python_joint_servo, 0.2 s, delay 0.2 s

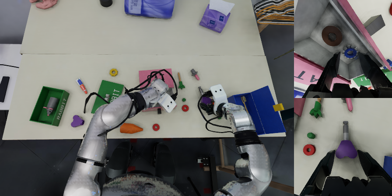R joints -58 -58 58 28 58 46 25, 370 -216 18, 40 23 -89, 49 -87 0, 56. L joints -89 13 -99 43 -17 17 -73, 332 28 24, -3 6 -100, -89 46 5, 45. Camera 146 34 691, 27 2 -96, 19 -98 3
right.servo_j([-1.015, -1.020, 1.008, 0.491, 1.010, 0.801, 0.430])
right.gripper.move(0.056)
left.servo_j([-1.558, 0.225, -1.733, 0.759, -0.291, 0.289, -1.280])
left.gripper.move(0.045)

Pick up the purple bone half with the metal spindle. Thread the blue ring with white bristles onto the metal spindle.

right.servo_j([-1.008, -1.016, 1.016, 0.490, 1.002, 0.795, 0.431])
right.gripper.move(0.051)
left.servo_j([-1.548, 0.221, -1.736, 0.764, -0.292, 0.286, -1.283])
left.gripper.move(0.041)
